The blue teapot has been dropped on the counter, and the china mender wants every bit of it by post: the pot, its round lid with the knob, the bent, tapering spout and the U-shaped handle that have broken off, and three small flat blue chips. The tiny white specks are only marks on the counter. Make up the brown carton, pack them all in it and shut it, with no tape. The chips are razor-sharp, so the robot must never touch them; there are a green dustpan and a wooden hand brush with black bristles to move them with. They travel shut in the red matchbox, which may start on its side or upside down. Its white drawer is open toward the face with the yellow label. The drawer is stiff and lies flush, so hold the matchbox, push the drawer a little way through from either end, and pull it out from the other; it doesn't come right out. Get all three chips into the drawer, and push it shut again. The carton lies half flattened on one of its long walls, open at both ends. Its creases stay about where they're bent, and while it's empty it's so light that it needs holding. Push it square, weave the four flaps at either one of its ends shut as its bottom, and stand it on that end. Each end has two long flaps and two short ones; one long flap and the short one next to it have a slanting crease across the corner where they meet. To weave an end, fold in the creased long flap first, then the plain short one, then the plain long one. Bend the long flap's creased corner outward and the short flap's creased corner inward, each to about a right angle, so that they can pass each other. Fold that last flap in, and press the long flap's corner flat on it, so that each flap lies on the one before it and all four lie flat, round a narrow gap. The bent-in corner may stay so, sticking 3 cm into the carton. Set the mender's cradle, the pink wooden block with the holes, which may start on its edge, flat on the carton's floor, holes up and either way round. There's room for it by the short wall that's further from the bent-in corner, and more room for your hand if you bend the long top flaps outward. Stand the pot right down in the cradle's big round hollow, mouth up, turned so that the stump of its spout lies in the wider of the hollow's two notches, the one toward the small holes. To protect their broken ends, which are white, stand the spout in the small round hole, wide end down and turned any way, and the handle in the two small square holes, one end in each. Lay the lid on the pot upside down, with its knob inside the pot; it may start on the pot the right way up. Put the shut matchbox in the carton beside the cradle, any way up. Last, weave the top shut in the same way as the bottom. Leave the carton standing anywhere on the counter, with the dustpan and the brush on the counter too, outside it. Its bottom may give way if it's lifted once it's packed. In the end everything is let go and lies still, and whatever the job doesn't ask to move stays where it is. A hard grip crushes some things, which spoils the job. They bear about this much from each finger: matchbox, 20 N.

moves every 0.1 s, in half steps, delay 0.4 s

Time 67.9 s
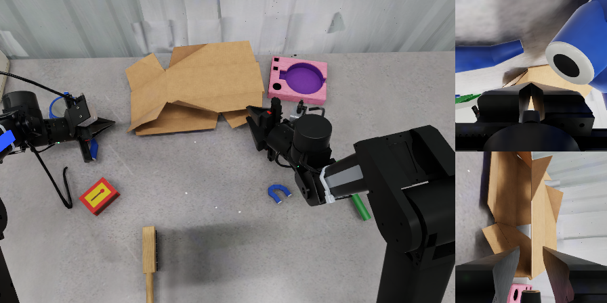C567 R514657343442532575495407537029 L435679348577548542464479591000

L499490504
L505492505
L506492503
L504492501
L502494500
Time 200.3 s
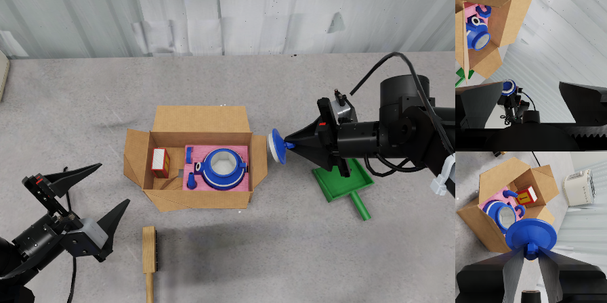C567 R523630307414547522467418546017 L459623291570515570467420550078

R475442505512510528490 L554498505549550523500
R500454514515506510490 L548502503547548523500
R499472504512502504490 L546506502544546520500
R497476504512500504490 L564512507524530513500
R497478504512500504490 L583516511507512505500
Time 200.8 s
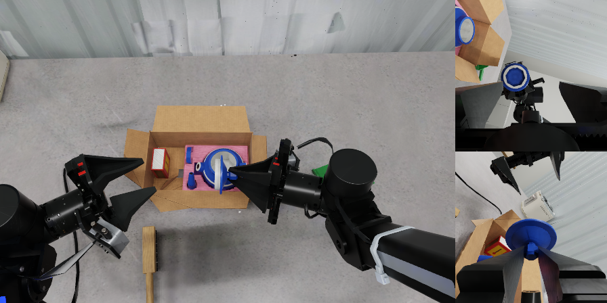C567 R503627298406512531507417555017 L473621294591506541498402520078

R498482502510500501490 L557512512
R500488502 L520504513
R500494502 L499502510
L499506506
L499506506
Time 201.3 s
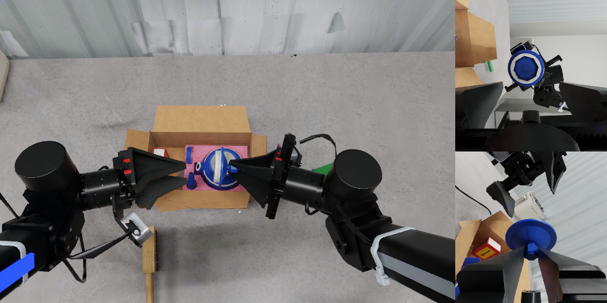C567 R503625298406510532509415552017 L488622294597508521508400499078

L499506506
L499504504
hold
hold
hold
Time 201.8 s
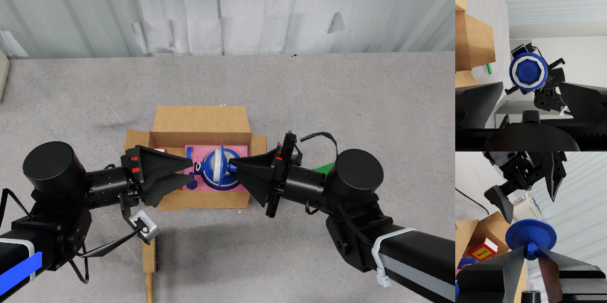C567 R502624298406509532509414551017 L487622295597508523508400499078

hold
L531504508500502498500
L563508515501504494500
L561506514503502494500
L541498512
L517494508
